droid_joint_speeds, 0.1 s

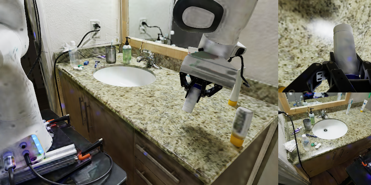R joints -31 13 -14 -119 26 124 -81, 437 -340 94, 18 29 -94, -35 91 22, 35. Camera -98 -579 373, 66 61 -43, 68 -73 2

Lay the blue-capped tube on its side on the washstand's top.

[0.20, 0.20, -0.09, 0.28, -0.50, -0.37, 0.72, 1.00]
